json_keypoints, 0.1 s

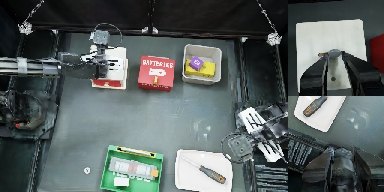R -88 -302 224, -7 12 -99, 88 47 0, 31. L 206 165 138, 57 -2 -82, -3 -100 0, 23. Camera -182 12 923, 30 0 -95, 4 -100 1
{"right": {"points": [-80.1, -316.2, 343.2, -110.4, -313.9, 224.4, -65.7, -290.3, 224.2]}, "left": {"points": [137.6, 167.5, 236.7, 205.7, 143.6, 138.5, 207.0, 186.2, 138.3]}}

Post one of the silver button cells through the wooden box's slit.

{"right": {"points": [-80.3, -316.4, 343.0, -111.3, -314.5, 224.1, -65.2, -290.1, 224.0]}, "left": {"points": [141.8, 168.4, 231.2, 210.7, 151.8, 133.0, 211.3, 183.9, 133.3]}}
